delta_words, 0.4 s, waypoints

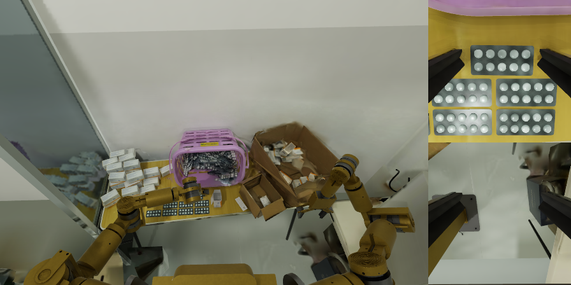R 454 1101 449, 0 100 -2, 100 0 0, 91. L -124 1225 633, -2 95 31, 100 0 6, 89. Camera 1234, -1 76 65, 100 1 0

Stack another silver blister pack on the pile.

L right 3 down 5 near 3 cw 1 open 2
